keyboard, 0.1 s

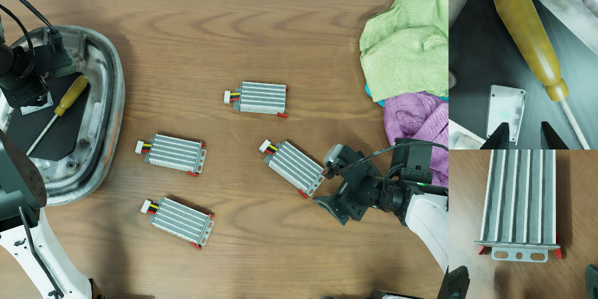R 219 869 233, -53 77 35, 59 4 81, 83. L -352 776 381, 6 100 5, 54 1 -84, 23. Camera 906, 1 94 33, 100 -1 0

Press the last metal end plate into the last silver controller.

L> a2 s1 k1 e1 x1
